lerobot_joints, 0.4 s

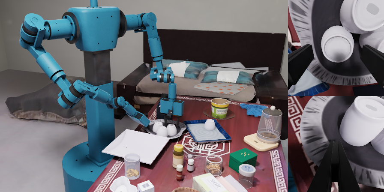R joints 137 -102 -32 62 29 -17 -145, 273 177 47, 5 67 -74, 100 -7 0, 0. L joints -101 -82 142 -97 -13 97 16, 400 268 81, 2 0 -100, -93 -36 -2, 72. Torso joints 188. Base. Camera 1495 -1003 875, -68 64 -34, 69 73 0
{"right_j1.pos": 137.0, "right_j2.pos": -101.9, "right_j3.pos": -32.5, "right_j4.pos": 62.3, "right_j5.pos": 29.0, "right_j6.pos": -16.6, "right_j7.pos": -145.4, "right_grip.pos": 0, "left_j1.pos": -101.2, "left_j2.pos": -82.2, "left_j3.pos": 142.2, "left_j4.pos": -97.5, "left_j5.pos": -12.8, "left_j6.pos": 97.3, "left_j7.pos": 15.6, "left_grip.pos": 100, "t1.pos": 188.2, "forward.pos": 0.0, "left.pos": 0.0, "turn_left.pos": 0.0}

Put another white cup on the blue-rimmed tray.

{"right_j1.pos": 137.0, "right_j2.pos": -101.9, "right_j3.pos": -32.5, "right_j4.pos": 62.3, "right_j5.pos": 29.0, "right_j6.pos": -16.6, "right_j7.pos": -145.4, "right_grip.pos": 0, "left_j1.pos": -99.9, "left_j2.pos": -82.7, "left_j3.pos": 141.6, "left_j4.pos": -93.2, "left_j5.pos": -11.3, "left_j6.pos": 92.8, "left_j7.pos": 15.0, "left_grip.pos": 100, "t1.pos": 188.2, "forward.pos": -0.1, "left.pos": 0.0, "turn_left.pos": 0.0}
